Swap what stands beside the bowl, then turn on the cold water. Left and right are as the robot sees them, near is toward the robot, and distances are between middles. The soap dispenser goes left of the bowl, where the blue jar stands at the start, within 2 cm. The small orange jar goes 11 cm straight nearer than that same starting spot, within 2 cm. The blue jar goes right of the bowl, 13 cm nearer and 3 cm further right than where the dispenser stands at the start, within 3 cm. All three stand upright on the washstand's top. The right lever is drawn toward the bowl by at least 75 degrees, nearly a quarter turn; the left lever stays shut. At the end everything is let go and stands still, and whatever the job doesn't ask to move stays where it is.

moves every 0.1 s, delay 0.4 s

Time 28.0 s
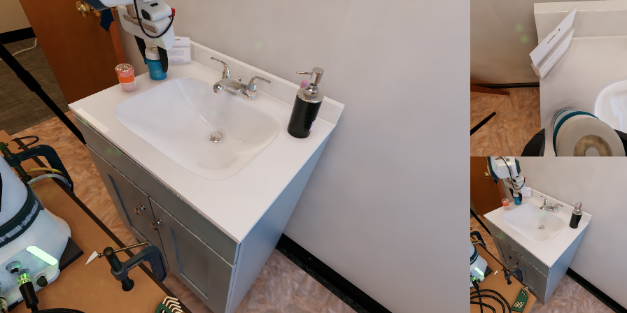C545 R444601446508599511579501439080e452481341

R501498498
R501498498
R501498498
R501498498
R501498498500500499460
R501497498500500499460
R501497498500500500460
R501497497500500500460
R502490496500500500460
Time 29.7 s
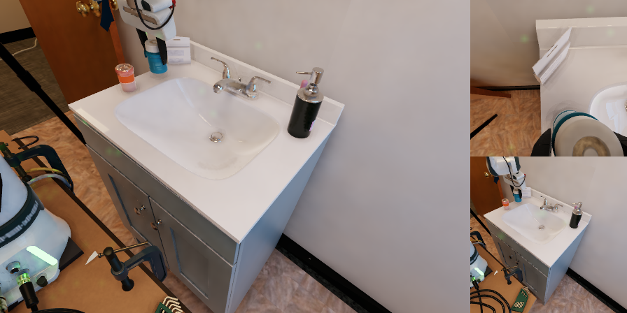C545 R446593446509599513580501440063e450477337

R496499493498501502490
R496499495498501503490
R497498496498501503490
R498497497
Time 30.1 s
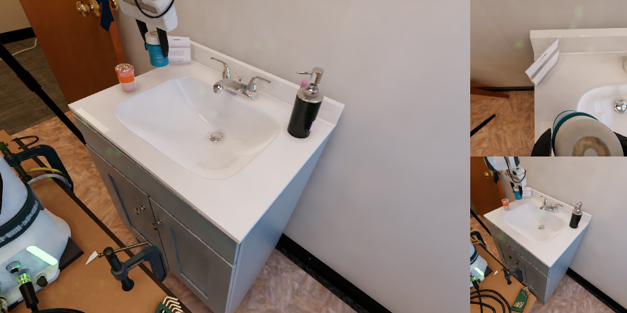C545 R448588443511599513580499440063e446474333

R500497498
R500497500
R501498500
hold
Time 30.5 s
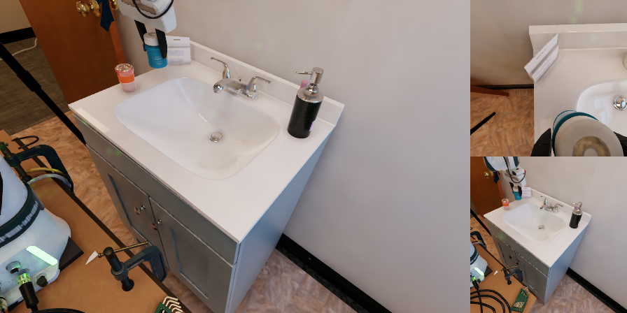C545 R447588441509599511579500439063e446473333

hold
hold
hold
R506499493
